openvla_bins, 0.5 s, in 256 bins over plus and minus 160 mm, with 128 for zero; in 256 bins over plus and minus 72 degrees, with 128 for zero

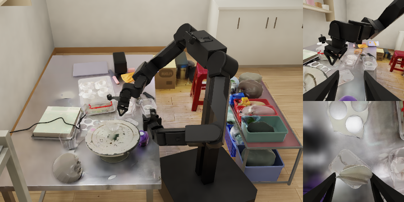R -187 66 1976, -25 79 56, 1 -57 82, 59. L -24 79 1776, -34 -55 76, 94 -19 28, 42. Camera 1278, 0 -83 -56

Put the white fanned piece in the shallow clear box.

140 84 181 136 82 94 137 128 128 128 128 128 128 110
